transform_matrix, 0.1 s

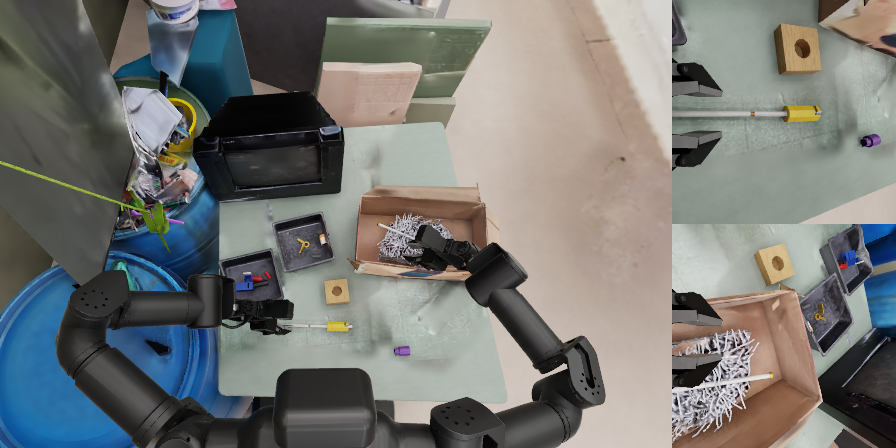R 479 -232 160, 31 56 -77, 92 -37 10, 29. L 290 114 61, 0 -54 -84, -100 2 -1, 35. Camera 76 -7 1314, 38 -1 -92, 2 -100 2
right matrix: 0.230 0.923 0.309 0.479 0.736 -0.373 0.565 -0.232 0.636 0.097 -0.765 0.160; gripper: 0.029
left matrix: -0.017 -1.000 -0.004 0.290 -0.839 0.016 -0.545 0.114 0.545 -0.006 -0.839 0.061; gripper: 0.035

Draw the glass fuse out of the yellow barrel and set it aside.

right matrix: 0.272 0.903 0.334 0.459 0.732 -0.419 0.537 -0.201 0.625 0.098 -0.775 0.167; gripper: 0.030
left gripper: 0.036
